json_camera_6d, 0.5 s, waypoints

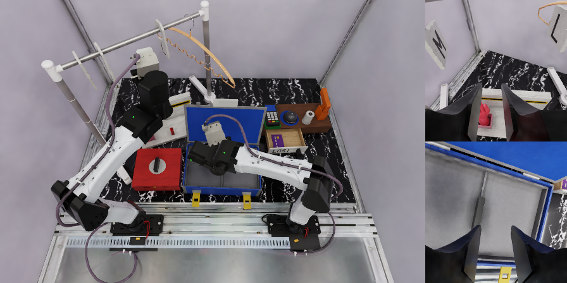R 47 59 865, 10 -24 96, 93 -31 -18, 38. L -221 -199 736, -45 -74 50, 89 -35 29, 24. Camera 947, 0 -50 -86
{"right": {"position": [0.047, 0.059, 0.865], "rotation": [-0.340, -0.920, -0.195, 0.934, -0.308, -0.179], "gripper": 0.038}, "left": {"position": [-0.221, -0.199, 0.736], "rotation": [0.041, -0.572, -0.819, 0.893, -0.347, 0.287], "gripper": 0.024}}

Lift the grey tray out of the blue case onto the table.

{"right": {"position": [0.037, 0.073, 0.880], "rotation": [-0.081, -0.996, -0.043, 0.996, -0.079, -0.038], "gripper": 0.038}, "left": {"position": [-0.270, -0.140, 0.737], "rotation": [-0.012, -0.686, -0.727, 0.952, -0.229, 0.201], "gripper": 0.024}}
